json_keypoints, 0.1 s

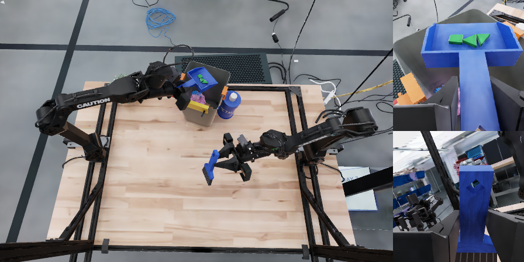R -91 -41 268, -30 95 10, 87 31 -37, 24. L 200 66 274, 48 -68 -55, -82 -58 0, 24. Camera -312 22 1031, 40 0 -92, 2 -100 0
{"right": {"points": [-54.8, -154.9, 255.7, -109.7, -47.9, 276.4, -71.4, -34.1, 260.2]}, "left": {"points": [141.9, 147.9, 339.8, 181.8, 53.4, 273.8, 217.5, 78.7, 273.7]}}

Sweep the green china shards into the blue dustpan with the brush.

{"right": {"points": [-54.6, -155.1, 255.7, -99.0, -44.4, 272.0, -81.5, -38.1, 264.6]}, "left": {"points": [145.3, 144.6, 339.9, 196.4, 57.9, 273.8, 212.5, 69.7, 273.8]}}
